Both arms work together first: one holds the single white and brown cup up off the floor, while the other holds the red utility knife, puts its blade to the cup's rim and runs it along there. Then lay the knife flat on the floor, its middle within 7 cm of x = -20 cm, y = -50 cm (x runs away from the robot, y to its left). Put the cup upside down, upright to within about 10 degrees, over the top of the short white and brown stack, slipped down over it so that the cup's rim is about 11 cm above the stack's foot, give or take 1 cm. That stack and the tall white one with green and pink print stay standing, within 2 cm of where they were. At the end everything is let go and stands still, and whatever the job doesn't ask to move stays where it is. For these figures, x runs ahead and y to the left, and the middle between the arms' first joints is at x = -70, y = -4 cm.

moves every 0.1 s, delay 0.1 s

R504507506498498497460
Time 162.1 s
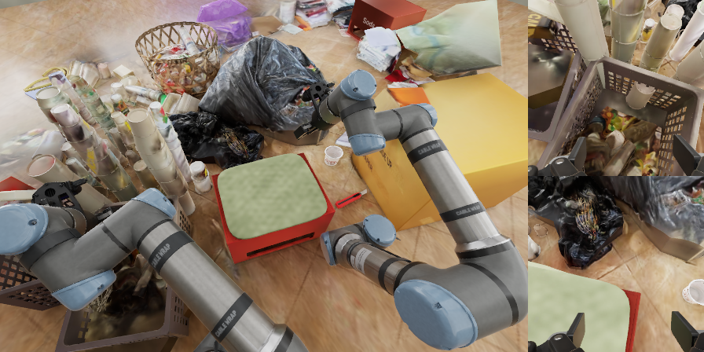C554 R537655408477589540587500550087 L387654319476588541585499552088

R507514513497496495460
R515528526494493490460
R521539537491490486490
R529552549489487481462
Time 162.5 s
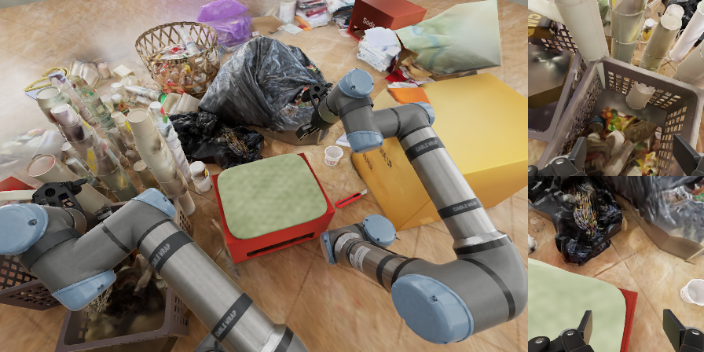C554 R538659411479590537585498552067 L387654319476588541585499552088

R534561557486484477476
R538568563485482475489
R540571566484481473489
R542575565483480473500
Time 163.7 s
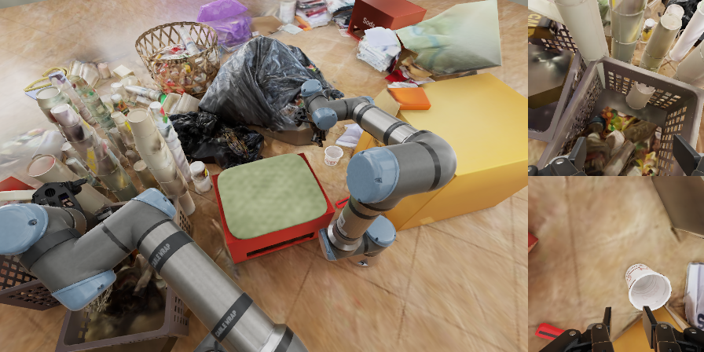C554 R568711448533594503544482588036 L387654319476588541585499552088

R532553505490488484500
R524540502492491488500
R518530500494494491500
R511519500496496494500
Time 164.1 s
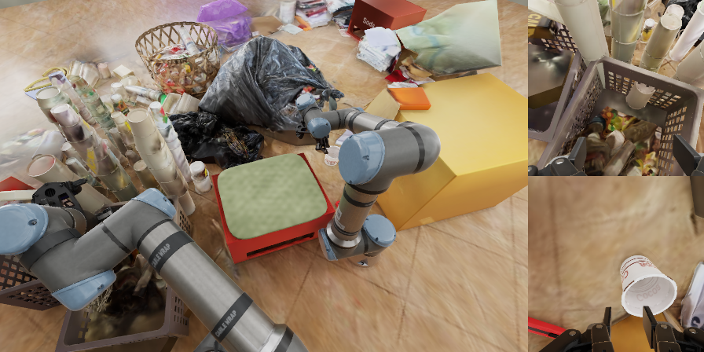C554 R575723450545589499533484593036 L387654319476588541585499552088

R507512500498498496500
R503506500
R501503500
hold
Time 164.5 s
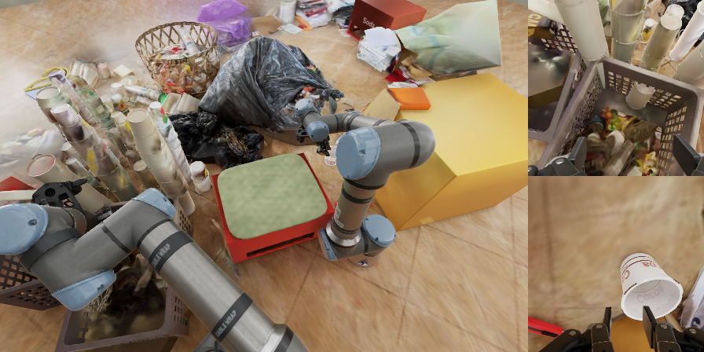C554 R578728450550587498529485594036 L387654319476588541585499552088

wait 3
R505509500
R509517499
R515527499
R519534499
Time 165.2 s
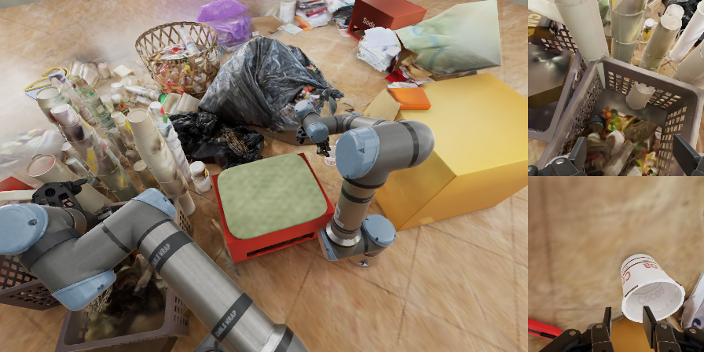C554 R578729450550586498529485594036 L387654319476588541585499552088

R521537499
R521537498
R518531498
R515525499
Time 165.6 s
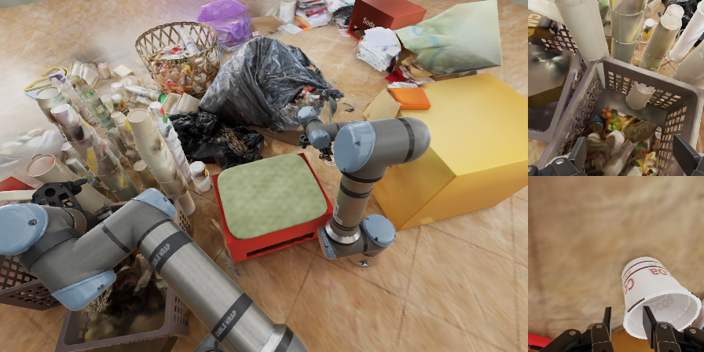C554 R583738449550586498529485594036 L387654319476588541585499552088

R510517499
R506510500
R504505500
R502502500
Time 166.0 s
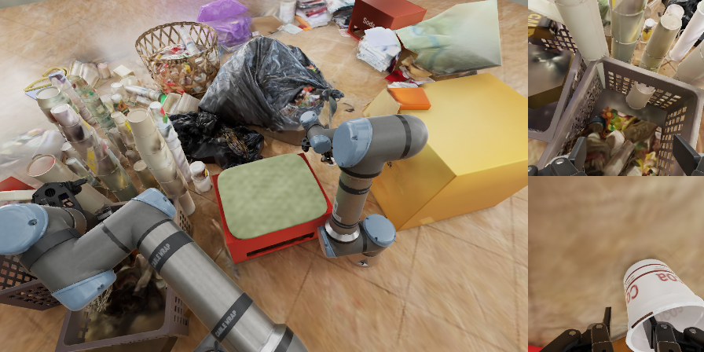C554 R586743449550586498529485594036 L387654319476588541585499552088

hold
hold
hold
R501500500500499500464
R501500500500499500464
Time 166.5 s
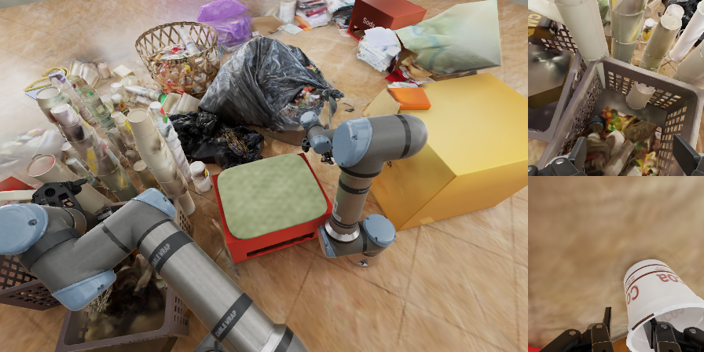C554 R586743449550586498529485594036 L387654319476588541585499552088

R501500500500499500464
hold
R500500500500500500476
R500500501500500500492
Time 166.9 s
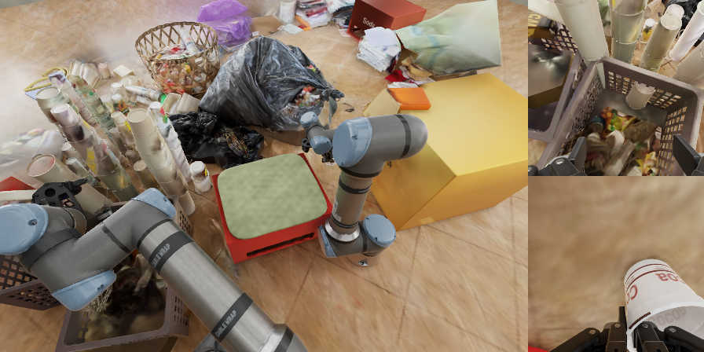C554 R586744449550586498528485595008 L387654319476588541585499552088

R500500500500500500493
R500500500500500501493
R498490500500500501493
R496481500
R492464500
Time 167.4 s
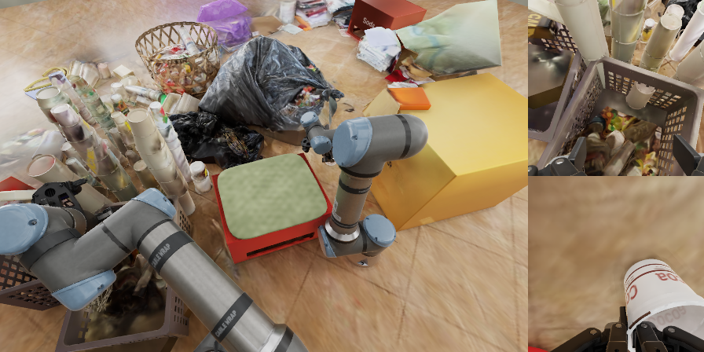C554 R586743449550586498528485595007 L387654319476588541585499552088

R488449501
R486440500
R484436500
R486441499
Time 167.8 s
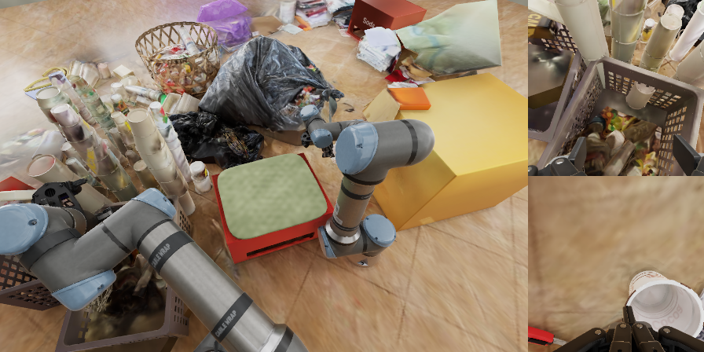C554 R584733449550587498528486595000 L387654319476588541585499552088

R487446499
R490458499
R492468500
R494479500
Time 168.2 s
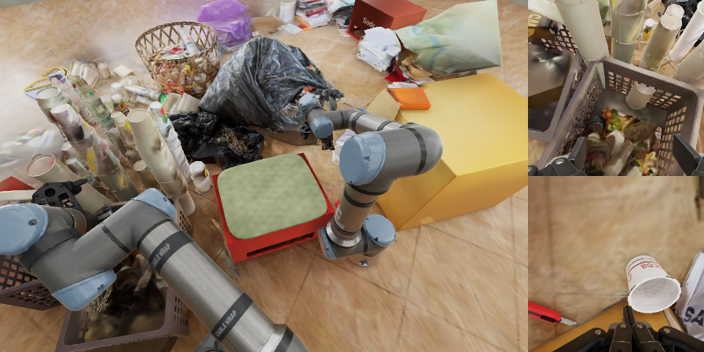C554 R581720449550587498528486595000 L387654319476588541585499552088

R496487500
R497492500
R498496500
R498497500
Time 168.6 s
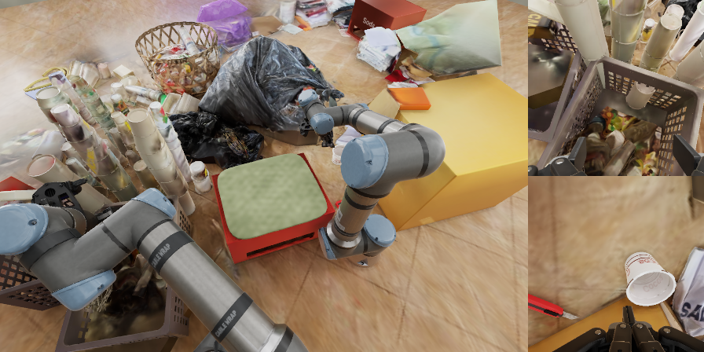C554 R580717449550587498528486595000 L387654319476588541585499552088

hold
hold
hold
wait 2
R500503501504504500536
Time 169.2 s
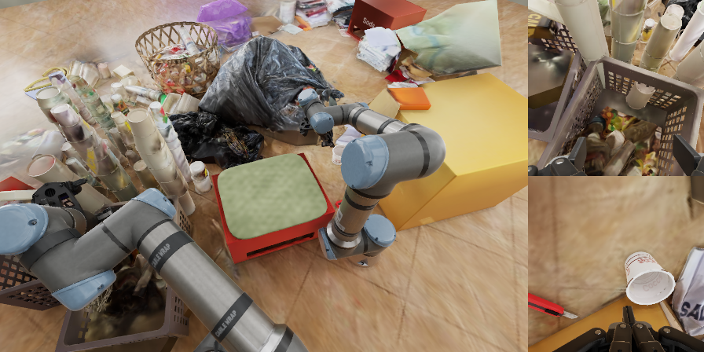C554 R580716449550587498528485595000 L387654319476588541585499552088

R500505502507508501536
R501510504514515502536
R501515504519521503536
R502519506525528504523
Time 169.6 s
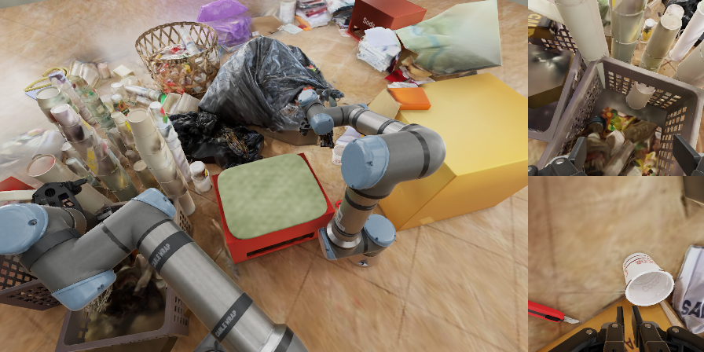C554 R580717449549587500534480592020 L387654319476588541585499552088

R503522507530534504508
R504524508532536505500
R504525508532536505500
R506525508530533504500
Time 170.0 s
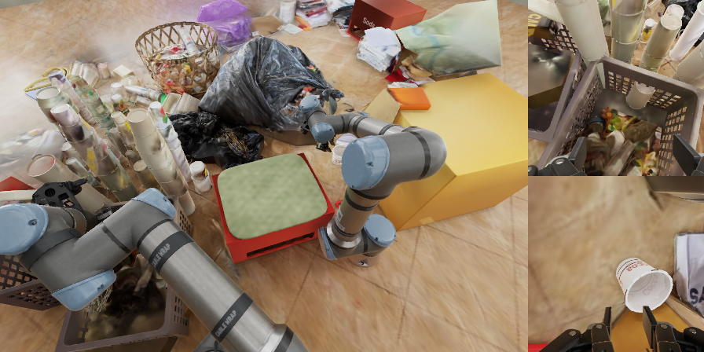C554 R580722451547588508557463574036 L387654319476588541585499552088

R507526508527530504500
R510529507522524503500
R512531507518520503500
R516535507512514502500
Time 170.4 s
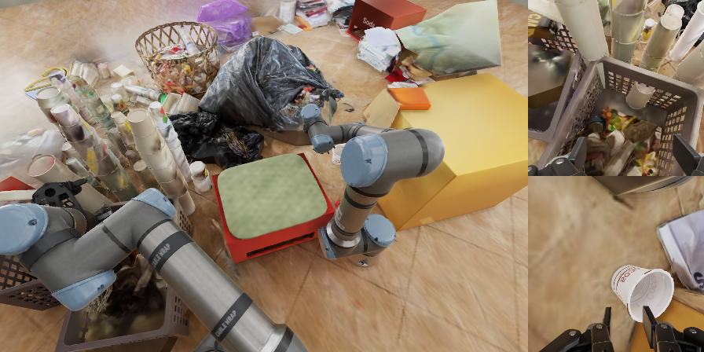C554 R581728453547587517574451547036 L387654319476588541585499552088

R518538507507509501500
R520539507504505500500
R521539507502503500500
R518533506
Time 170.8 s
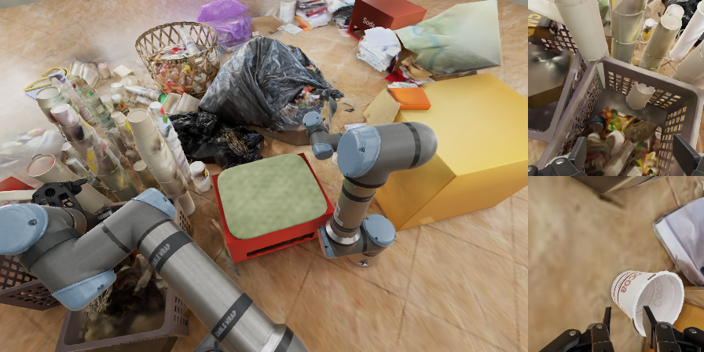C554 R585736455548586520578449536036 L387654319476588541585499552088

R515527505
R511519503
R507512501
R504507500
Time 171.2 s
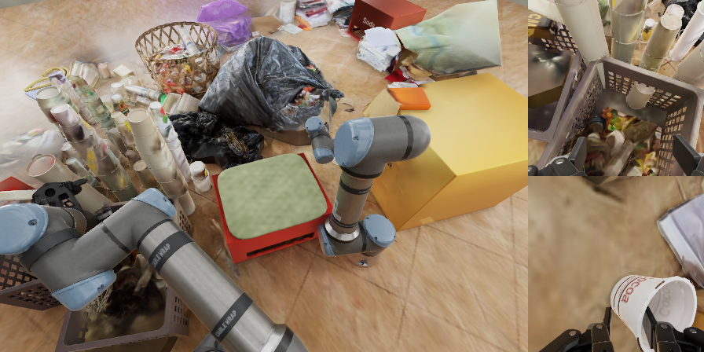C554 R588742457548586520578448534036 L387654319476588541585499552088

R503504499
R502503499
R502503499
R502502499
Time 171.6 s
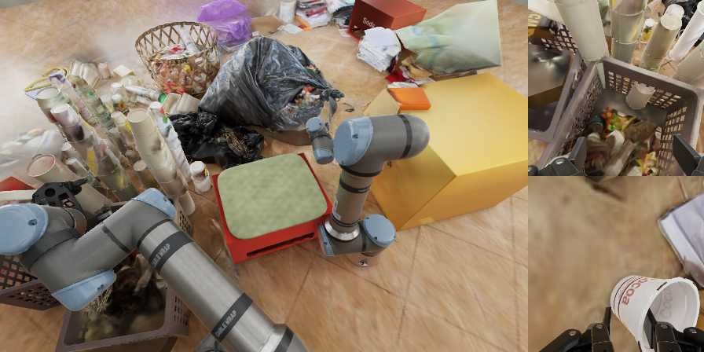C554 R589743457548586520578448534036 L387654319476588541585499552088

R501502499
R501502499
R501502499
R501502499
R501502499
R501502499
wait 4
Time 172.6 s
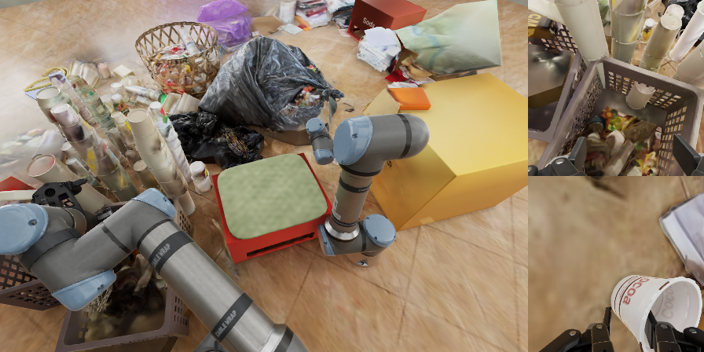C554 R589744457548586519578448534036 L387654319476588541585499552088

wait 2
R500499501500500500464
R500499501500500500464
R500499501500500500464
hold
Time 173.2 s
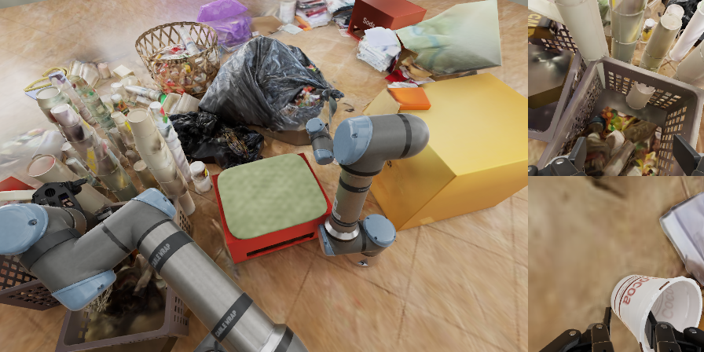C554 R589744457548586519578448534029 L387654319476588541585499552088

R500499501500500500477
R500499501500500500492
hold
hold
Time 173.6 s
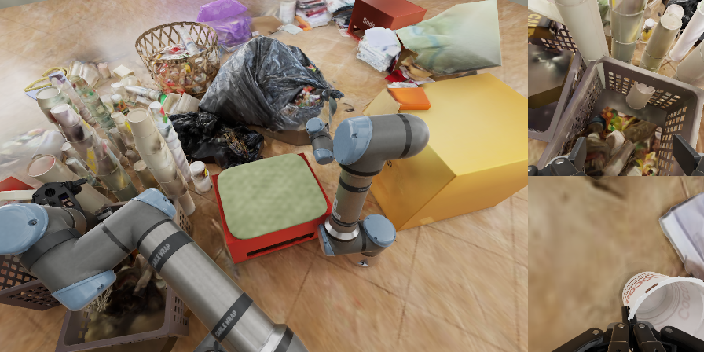C554 R589744457548586519578448534003 L387654319476588541585499552088

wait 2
R496492498
R492484497
R485468496
R479454494
R476446493
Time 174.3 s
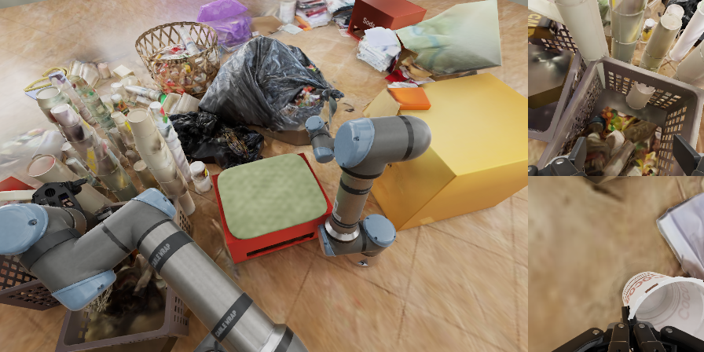C554 R588740456548586519578448535003 L387654319476588541585499552088

R475442493
R477447493
R479452494
R483463495
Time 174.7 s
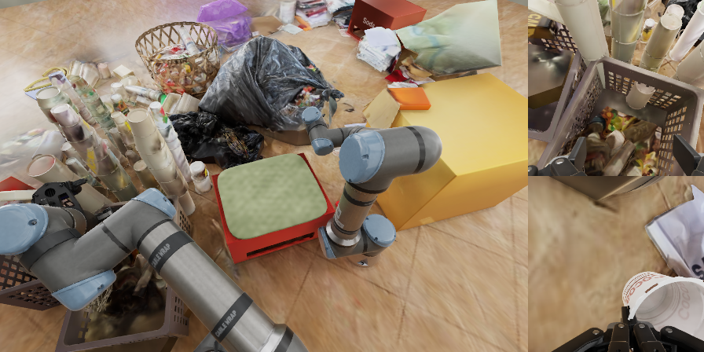C554 R582727455548586519578448535003 L387654319476588541585499552088

R487472496
R491482497
R495489498
R497494499
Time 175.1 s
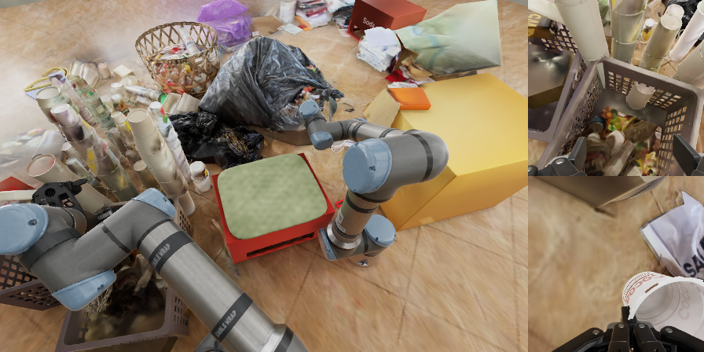C554 R579720454548586519578448535003 L387654319476588541585499552088

R498497499
R499498500
R499499500
hold
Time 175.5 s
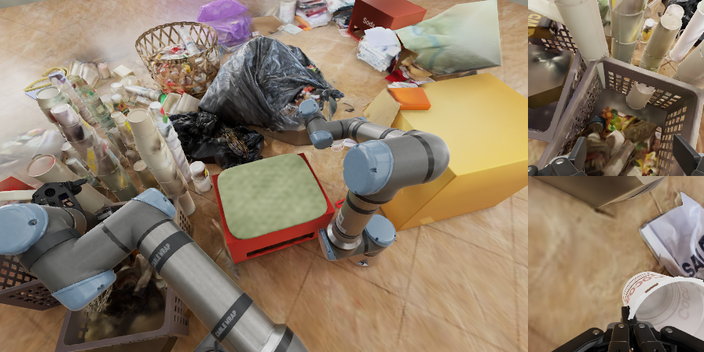C554 R579719454548586519578448535003 L387654319476588541585499552088

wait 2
R495491497500503500497 L503500502501502500500
R492481494500506500497 L506500503502503500500
R484462489499512501497 L511500506504506500500
R477446484498518502497 L514500507506508500500
R470429479498524502497 L519501510508510500500
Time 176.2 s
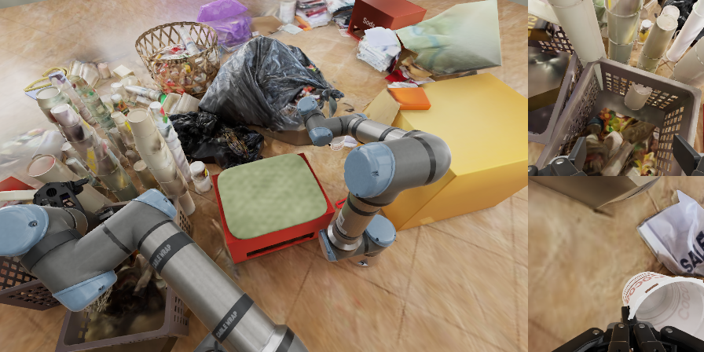C554 R577715453549586517580449531003 L389654319477587543587498550088

R464417475498528503497 L523501512510512500500
R457410470498532503497 L528501514512515501500
R452408466497534503497 L532500516513517501500
R445410460497536503497 L536500518514519501500
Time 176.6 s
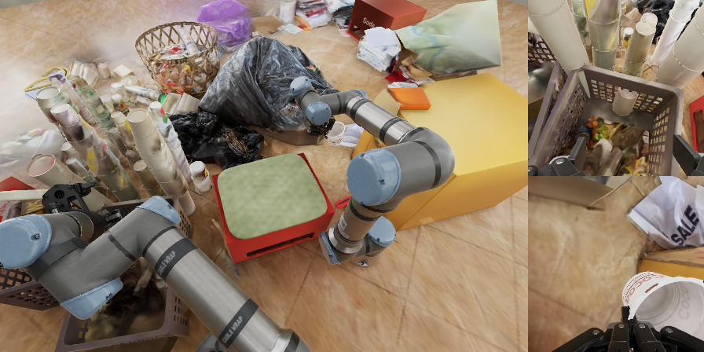C554 R568696448549587505586451513003 L394654322482584552591494541088

R440415456496537503497 L538500519515520501500
R432423452496538503497 L540500520516521501500
R427430449496539502497 L541500521517522500500
R421441445496539502497 L542500521517522500500
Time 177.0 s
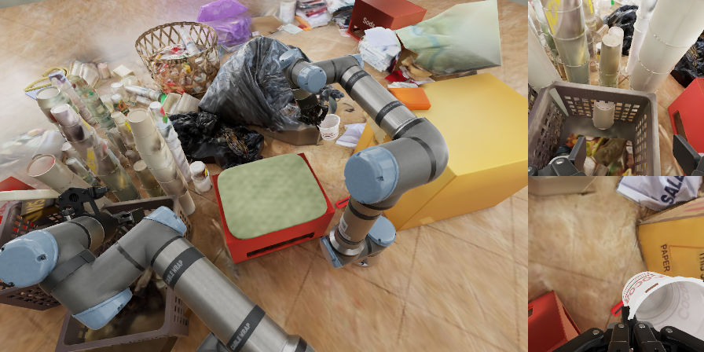C554 R554675438545589488588454488003 L403655327491576564597491524088

R416450443496540502497 L542500521517522500500
R412461440496539503497 L543500520517522501500
R408470439496539503497 L543500520517522501500
R406481438497537503497 L542500520517522501500
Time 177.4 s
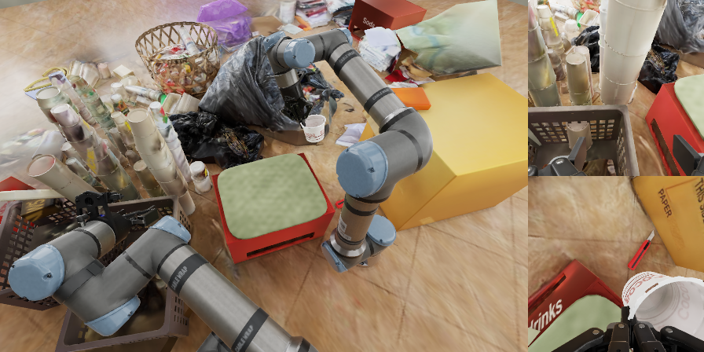C554 R534662424536589472580455461003 L413655332504566575599489505088

R405489438497536503497 L542500520517522501500
R404495437497535502497 L541500519517521501500
R404499437496534502497 L540500519516521500500
R403501437496534502497 L537501518515520500500
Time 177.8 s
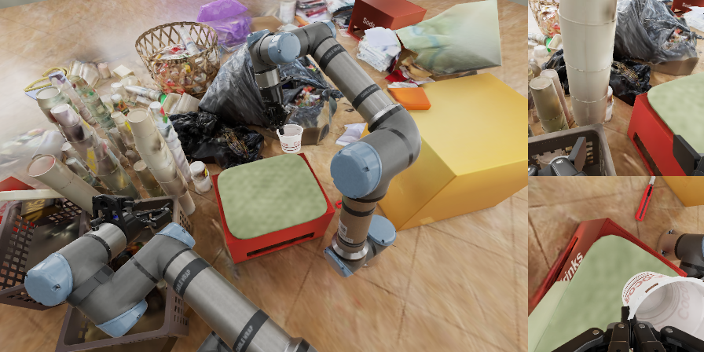C554 R512659410523589461566456439003 L423654337517555581598491485088

R403503438496534503497 L535501517514519500500
R403503438497534503497 L532501515513517500500
R402504439497534503497 L530501514512515500500
R404504439497533503497 L527500512510514500500
